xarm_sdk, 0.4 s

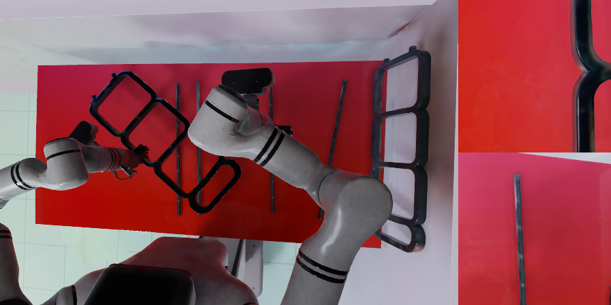R 353 -218 181, 0 -30 -95, -1 -95 30, 40. L 276 176 88, -1 0 -100, 77 -64 -1, 14. Camera 301 -181 858, 0 12 -99, 3 -99 -12
right.set_servo_cartesian([353.3, -218.3, 180.9, 162.3, -0.2, -0.4])
right.set_gripper_position(532)
left.set_servo_cartesian([275.5, 175.6, 87.8, -179.5, 0.4, 50.6])
left.set_gripper_position(189)

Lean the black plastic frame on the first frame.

right.set_servo_cartesian([360.7, -138.4, 165.1, 177.5, -0.2, -0.1])
right.set_gripper_position(540)
left.set_servo_cartesian([330.4, 96.2, 94.6, -179.9, 0.2, 17.0])
left.set_gripper_position(0)
